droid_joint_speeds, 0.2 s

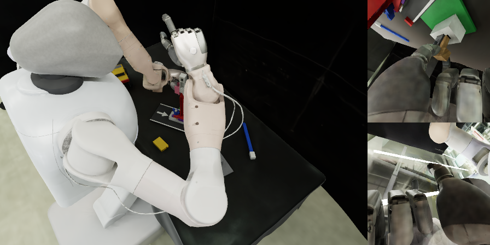R joints 64 -58 35 118 -88 -42 29, 343 -25 543, 13 99 5, -19 7 -98, 36, tips -48 -74 200, -44 -118 199, -22 -78 97, -3 -80 91, 16 -85 80. L joints 107 -22 -54 95 -32 -49 -27, 514 78 81, 25 -42 -87, 87 50 1, 13, tips -40 85 192, -40 108 193, -25 78 97, -3 80 93, 15 86 83. Camera -18 -594 950, 36 49 -79, 80 -61 -1

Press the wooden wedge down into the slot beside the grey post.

[0.00, 0.00, 0.00, 0.00, 0.00, 0.00, 0.00, 0.60, 0.000, 0.000, 0.000, 0.000, 0.000, 0.000, 0.000, 0.000, 0.000, 0.000, 0.000, 0.000, 0.000, 0.000, 0.000, -0.03, 0.00, 0.00, -0.02, 0.00, -0.01, 0.00, 1.00, 0.000, 0.000, 0.000, 0.000, 0.000, 0.000, 0.000, 0.000, 0.000, 0.000, 0.000, 0.000, 0.000, 0.000, 0.000]
